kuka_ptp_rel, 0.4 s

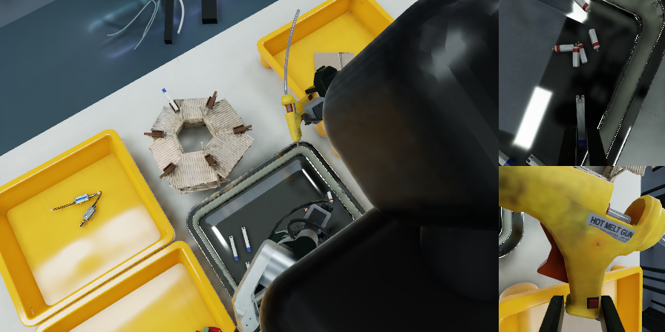R joints -26 -63 34 -114 -29 40 -126, 369 -214 109, 54 29 -79, 83 -3 55, 29. L joints -16 26 -55 -124 6 79 91, 125 4 47, 12 -31 -94, -91 -42 2, 6. Camera 89 156 891, 28 -19 -94, -57 -82 0

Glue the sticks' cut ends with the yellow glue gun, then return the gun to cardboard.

R: PTP_REL {A1 19.52, A2 22.28, A3 -11.40, A4 0.93, A5 0.91, A6 -13.67, A7 -8.33}
R: GRIP(0.0)
L: GRIP(0.0)
